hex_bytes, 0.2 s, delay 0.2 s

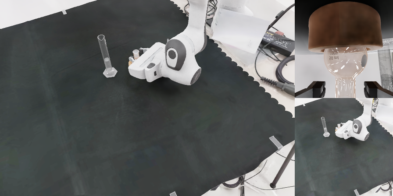R -73 671 723, -79 14 60, -61 -3 -79, 50. Camera 748, -3 80 59, 100 4 0

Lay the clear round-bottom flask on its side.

800800800800800800968
